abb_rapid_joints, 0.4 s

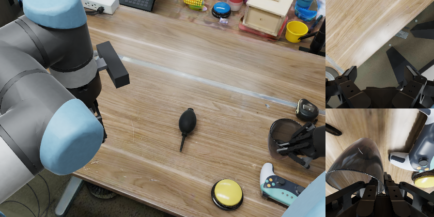R joints -202 -73 115 -120 -56 64, 543 -176 92, 6 58 -81, -100 1 -7, 7. L joints -204 -117 115 -88 -91 18, 324 246 304, -2 -1 -100, -68 -73 2, 85. Camera 34 -19 870, 54 20 -81, 35 -94 0
T_ROB_R: MoveAbsJ [-201.7,-73.2,114.5,-120.3,-56.2,63.8], vmax, fine, tool0;
T_ROB_R: g_MoveTo 6.6;
T_ROB_L: MoveAbsJ [-204.4,-117.0,115.4,-87.9,-90.9,18.4], vmax, fine, tool0;
T_ROB_L: g_MoveTo 85.0;

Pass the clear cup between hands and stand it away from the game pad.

T_ROB_R: MoveAbsJ [-200.9,-74.4,111.3,-114.1,-56.8,60.6], vmax, fine, tool0;
T_ROB_R: g_MoveTo 0.3;
